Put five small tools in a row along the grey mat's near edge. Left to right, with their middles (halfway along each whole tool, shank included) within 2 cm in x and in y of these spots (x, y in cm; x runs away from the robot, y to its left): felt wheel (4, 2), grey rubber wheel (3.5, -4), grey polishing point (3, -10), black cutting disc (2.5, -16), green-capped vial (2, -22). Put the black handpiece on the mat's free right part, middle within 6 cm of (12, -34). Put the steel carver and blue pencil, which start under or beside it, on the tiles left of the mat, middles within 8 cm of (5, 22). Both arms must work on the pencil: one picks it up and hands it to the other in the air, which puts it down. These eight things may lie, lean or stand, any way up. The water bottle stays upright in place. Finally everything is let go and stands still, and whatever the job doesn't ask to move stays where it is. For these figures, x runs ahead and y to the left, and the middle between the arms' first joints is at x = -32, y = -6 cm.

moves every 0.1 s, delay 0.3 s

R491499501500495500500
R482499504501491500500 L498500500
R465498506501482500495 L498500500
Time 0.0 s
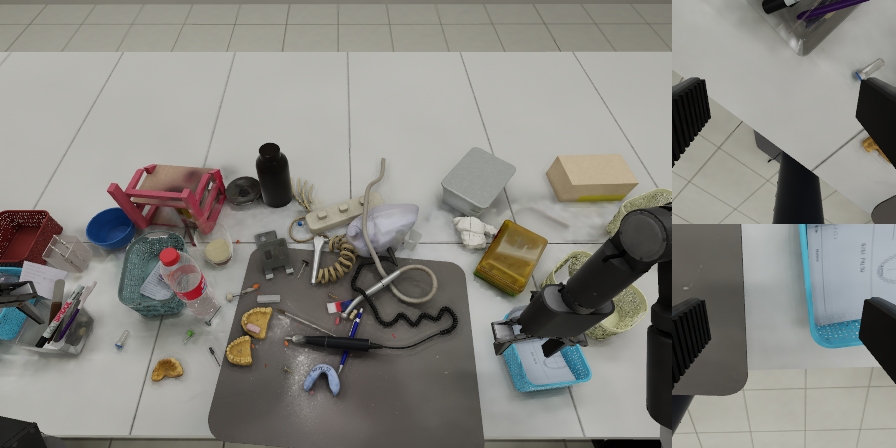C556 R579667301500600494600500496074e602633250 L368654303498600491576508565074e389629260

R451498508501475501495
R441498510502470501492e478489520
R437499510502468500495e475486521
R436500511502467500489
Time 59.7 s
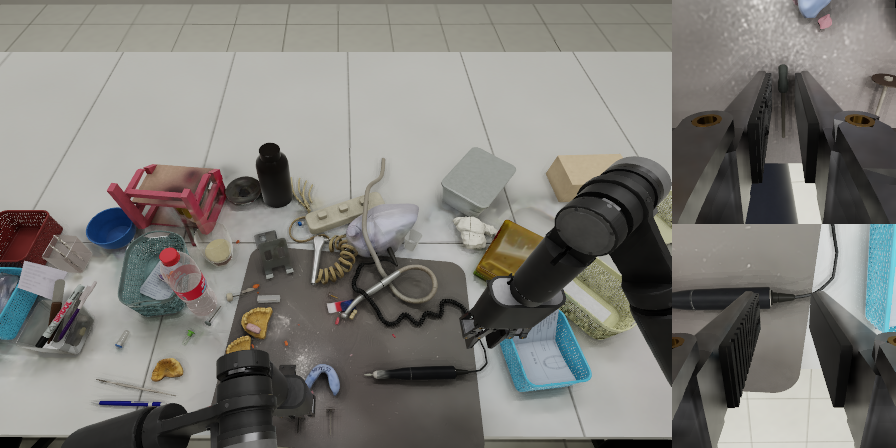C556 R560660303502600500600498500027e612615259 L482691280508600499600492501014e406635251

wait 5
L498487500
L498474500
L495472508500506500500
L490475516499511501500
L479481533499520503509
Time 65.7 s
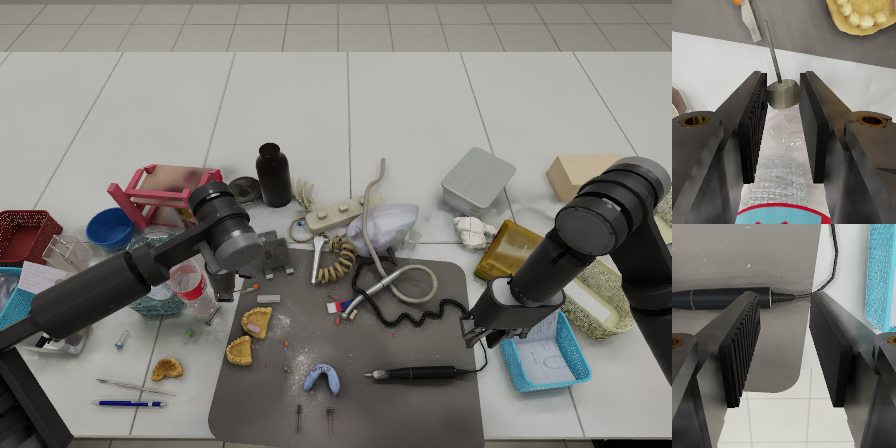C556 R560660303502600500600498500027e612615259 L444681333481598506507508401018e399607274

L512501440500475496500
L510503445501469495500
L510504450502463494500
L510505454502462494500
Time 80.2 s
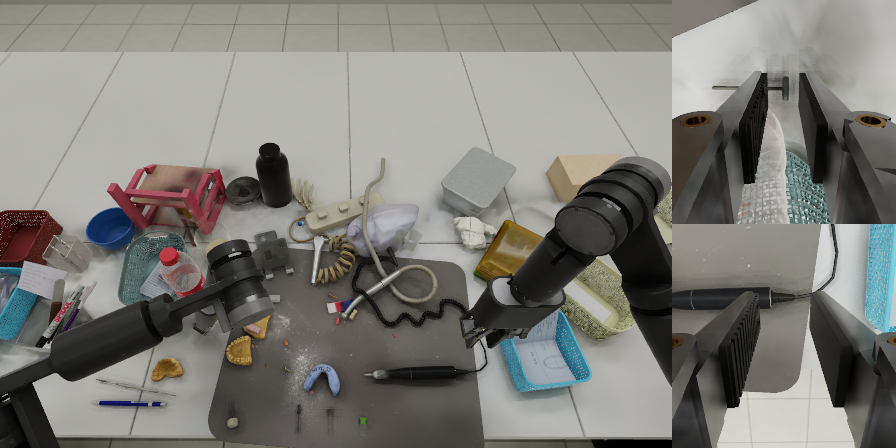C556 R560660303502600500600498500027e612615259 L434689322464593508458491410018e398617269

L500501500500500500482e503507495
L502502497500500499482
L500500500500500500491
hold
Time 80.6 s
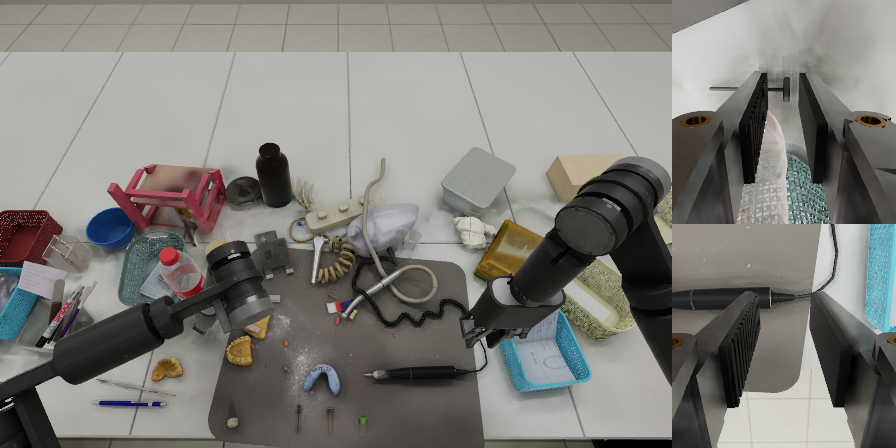C556 R560660303502600500600498500027e612615259 L433690322464593508458491410013e399618268

hold
hold
L502497499
L503493499
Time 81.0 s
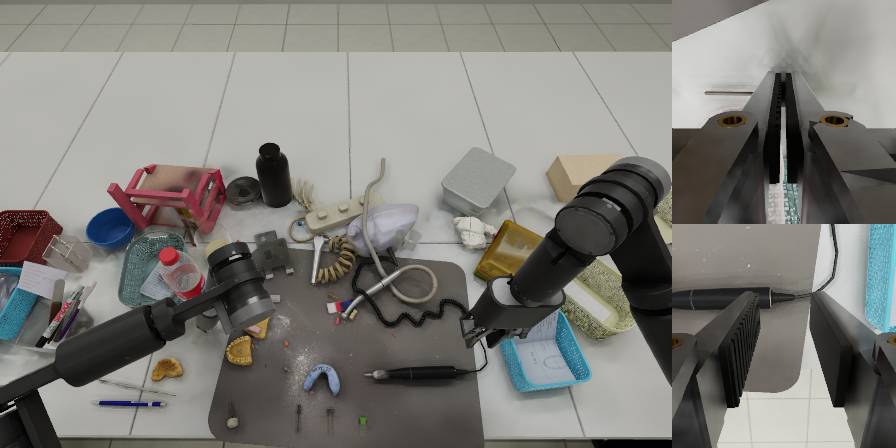C556 R560660303502600500600498500027e612615259 L434691321464593508458491410003e399619268

L505486499
L508481499
L508481500
L507483500
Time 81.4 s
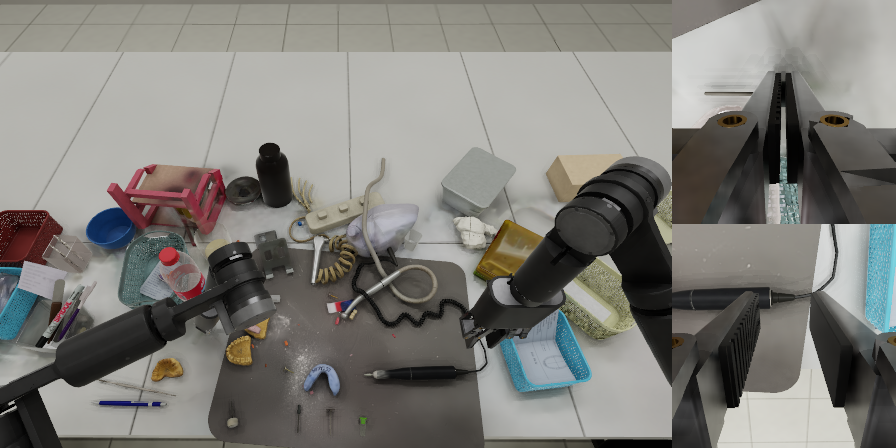C556 R560660303502600500600498500027e612615259 L433690321463593507458490410003e400619268

L504490500
L502497501
hold
hold
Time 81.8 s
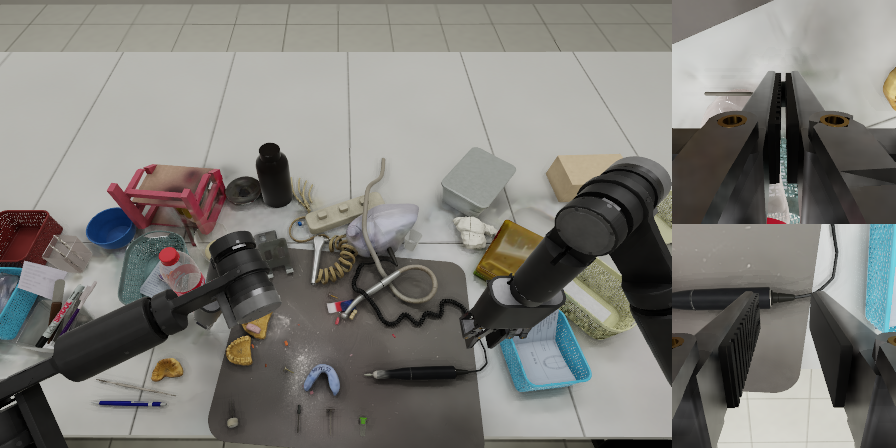C556 R560660303502600500600498500027e612615259 L436683321463593507458490410003e402616269

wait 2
L505498492500498498498
L510497485500496496498
L519497473499492493498
L525497462498489492498
L531497457498488490498
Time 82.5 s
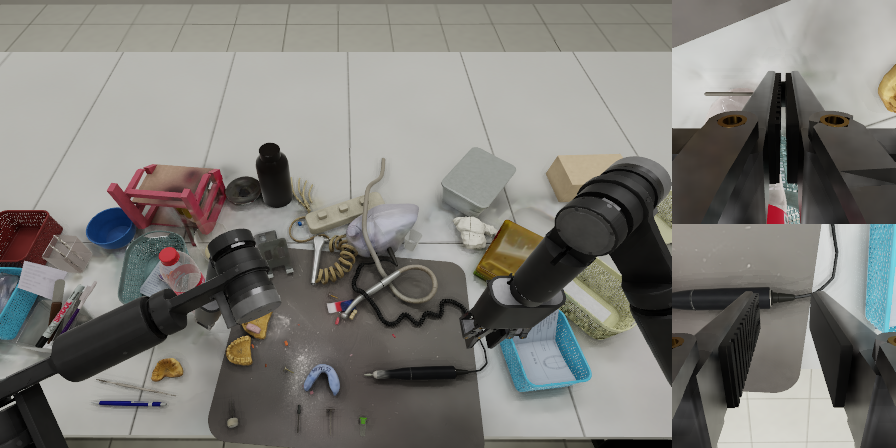C556 R560660303502600500600498500027e612615259 L438681319465593507460492409003e402616268

L534498452497487488498
L534500450498488489498e504522480
L534501450500490491498e504520480
L531503453500491492498
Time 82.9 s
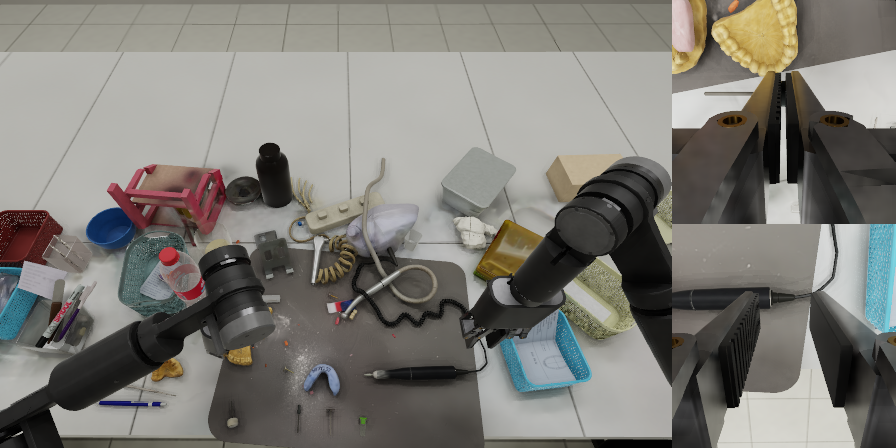C556 R560660303502600500600498500027e612615259 L447679306475597501473494404003e404622263

L531505453500489491498
L524507463500491492498
L516510473499494494498
L510516483499496497498
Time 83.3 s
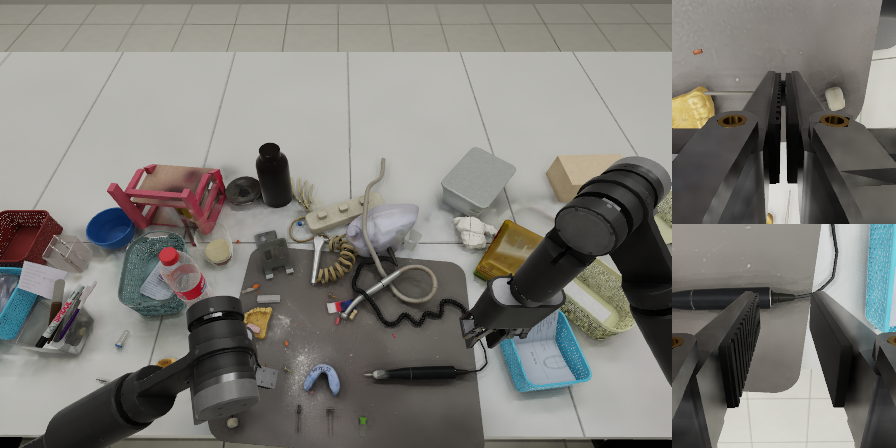C556 R560660303502600500600498500027e612615259 L461679286489599497490496401003e407632254

L505521490e489507497
L501516496e488503503
L497511500
L499506500
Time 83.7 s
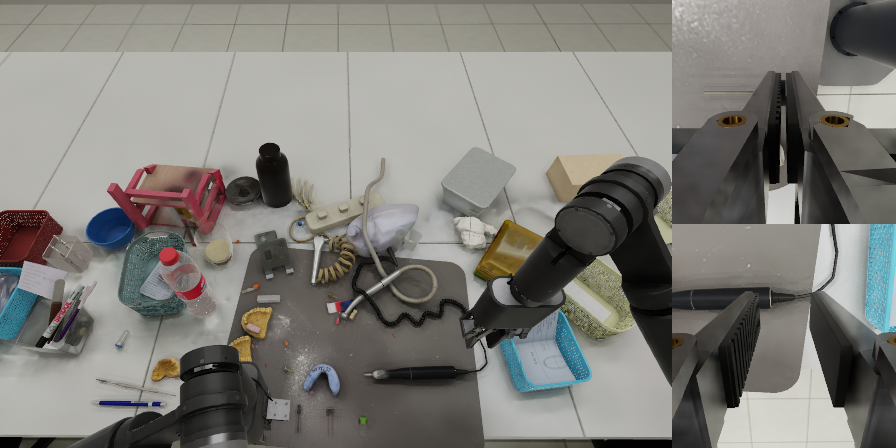C556 R560660303502600500600498500027e612615259 L469684274499600496501496400003e407639246

L499505500
L499503500
L499502500
L500501500500500500514
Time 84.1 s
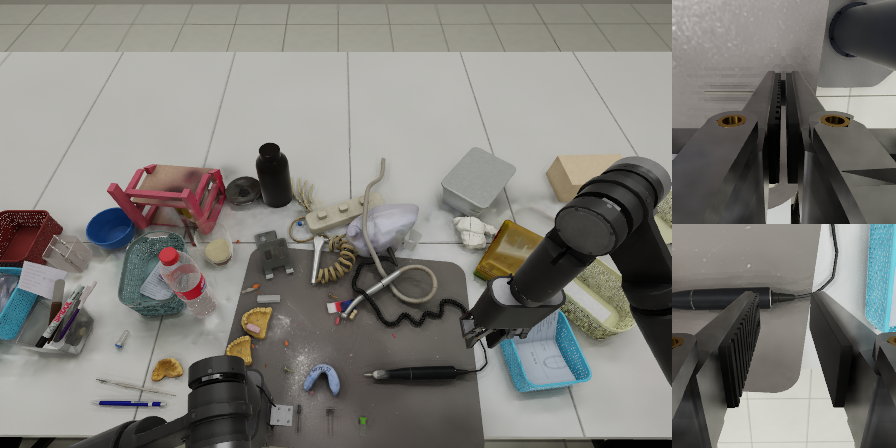C556 R560660303502600500600498500027e612615259 L470688273499600496501496400003e405639246

L500501500500500500511
L500501500500500500509
hold
hold
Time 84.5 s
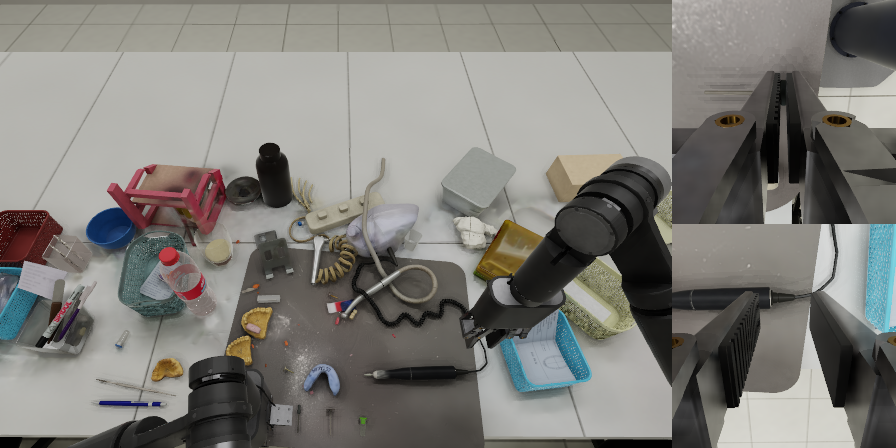C556 R560660303502600500600498500027e612615259 L469688273499600496501496400004e405640246

hold
hold
hold
hold
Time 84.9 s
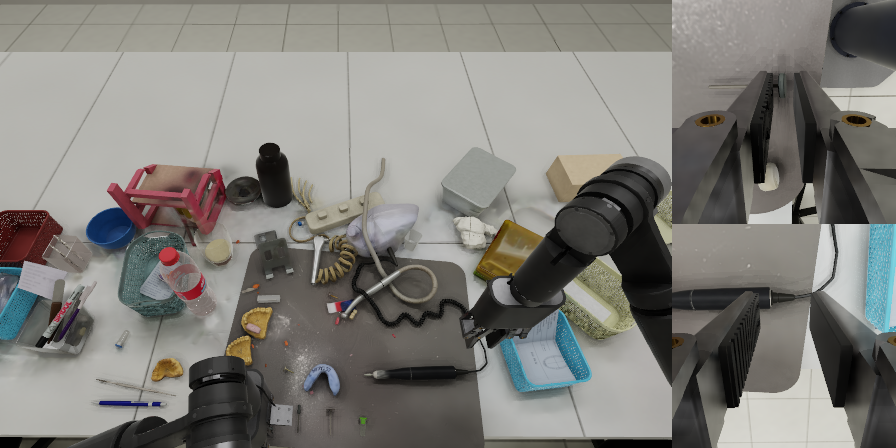C556 R560660303502600500600498500027e612615259 L469688274499600496501496400012e405639246

hold
L500489500
L500477501
L496470506501496499500
L493466513501491499500
L483467524501482500510
L476468533502475500510e490485522
L471472538502472500516e482484525
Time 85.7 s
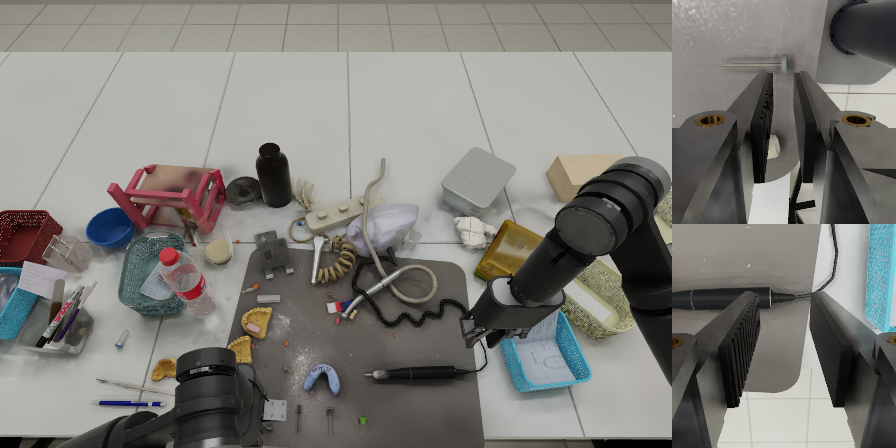C556 R560660303502600500600498500027e612615259 L467680275498600497506497400012e406637248

L465475544502471501511
L469480538502472500507
L475484532502473500500e484487518
L482489522501481500500e481487518
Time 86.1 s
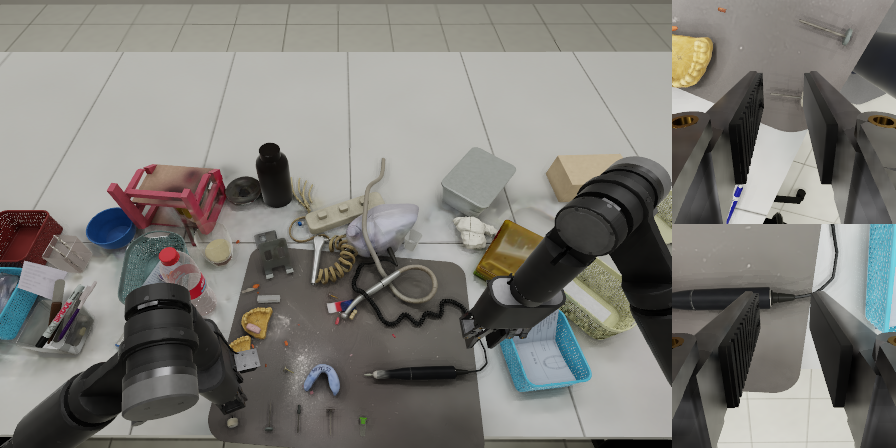C556 R560660303502600500600498500027e612615259 L457668288499600497541498409025e403632255

L486492517501490501500
L493496509501495501500
L498499503e495497504
Le495498503
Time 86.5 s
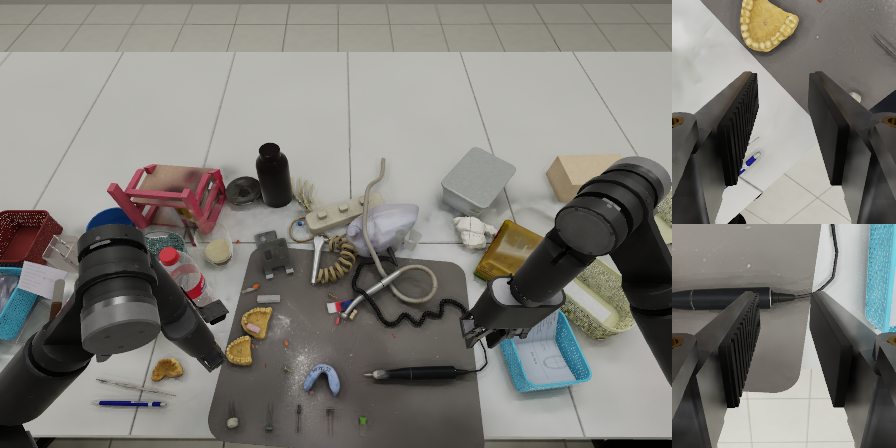C556 R560660303502600500600498500027e612615259 L447662299499600499569500427028e398627261

hold
hold
hold
hold
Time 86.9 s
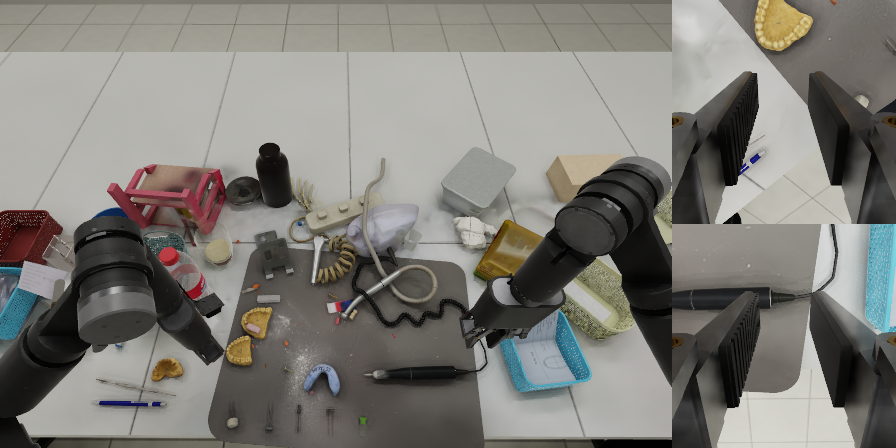C556 R560660303502600500600498500027e612615259 L446662301498600499571501430028e396626263

hold
hold
hold
hold
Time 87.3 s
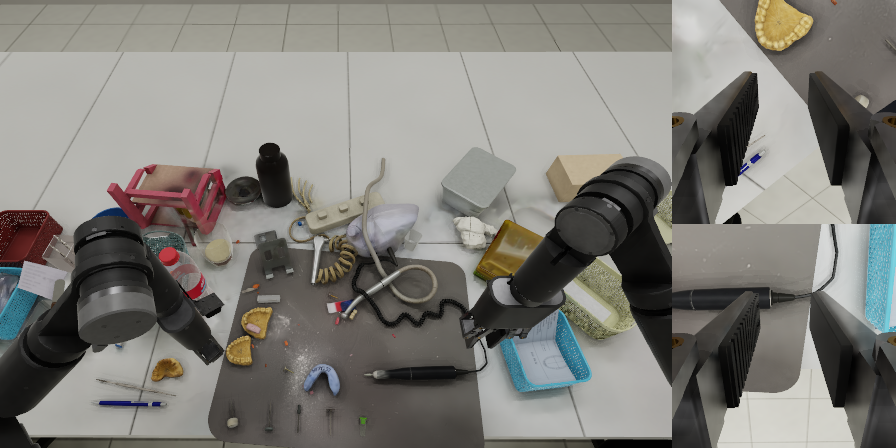C556 R560660303502600500600498500027e612615259 L446662301498600499571501430028e396626263

hold
hold
hold
hold
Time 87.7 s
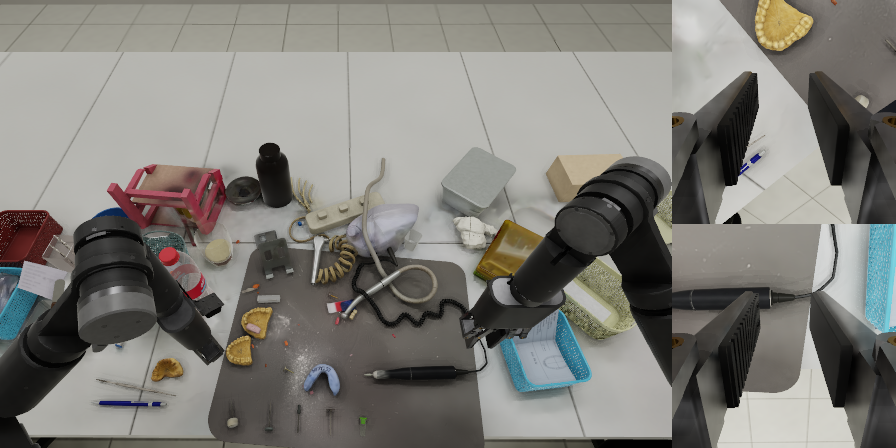C556 R560660303502600500600498500027e612615259 L446662301498600499571501430028e396626263

hold
hold
hold
hold
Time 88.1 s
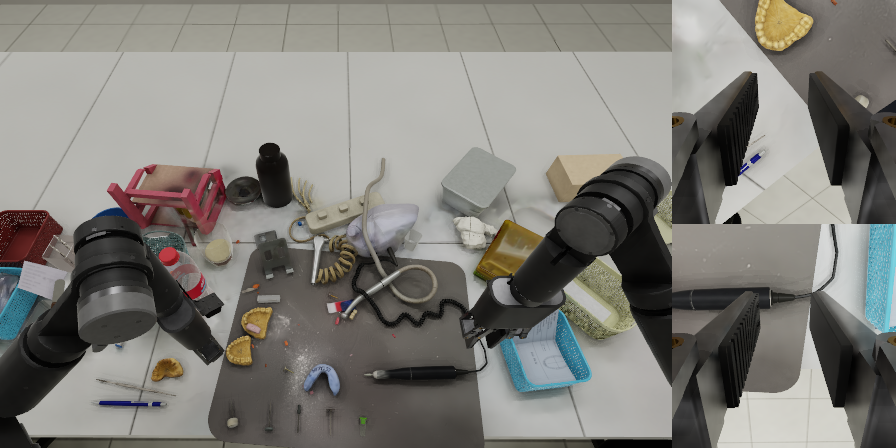C556 R560660303502600500600498500027e612615259 L446662301498600499571501430028e396626263

done
